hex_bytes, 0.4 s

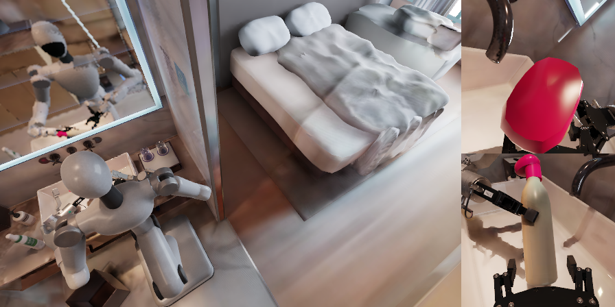R -760 1281 595, -96 27 -8, -10 -7 99, 70. L -862 1274 577, 48 11 87, 67 -69 -28, 55. Camera 1730, 0 84 55, 100 0 0

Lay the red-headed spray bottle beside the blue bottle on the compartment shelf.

7C37F6A1A7FE8017BA001800800800800800800CB5
